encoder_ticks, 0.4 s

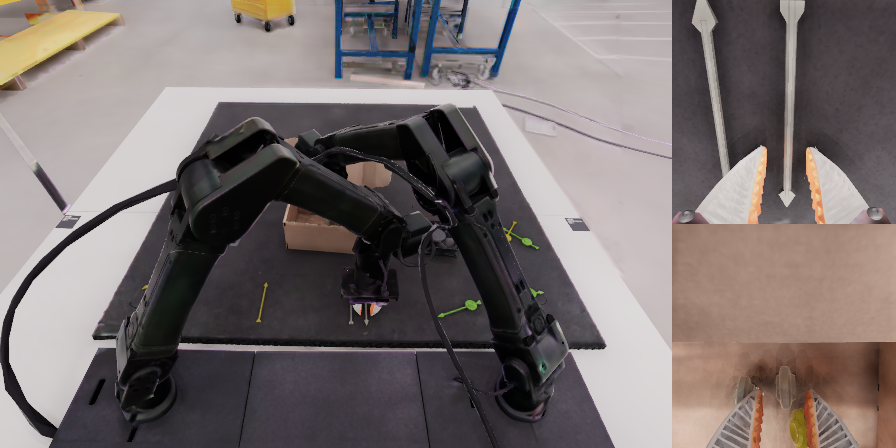R joints 43 136 105 -47 13 42, 419 -1 39, 31 -5 -95, -11 -99 2, 22. L joints -62 124 81 -47 -1 -62, 180 -60 13, -1 1 -100, -3 -100 -1, 19. Camera -220 2 629, 72 0 -69, 0 -100 0
2538,3597,3240,1518,2199,2530,22,1344,3459,2966,1513,2037,1344,19

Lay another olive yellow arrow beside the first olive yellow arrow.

2539,3568,3313,1420,2199,2532,22,1355,3407,2964,1460,2040,1369,20
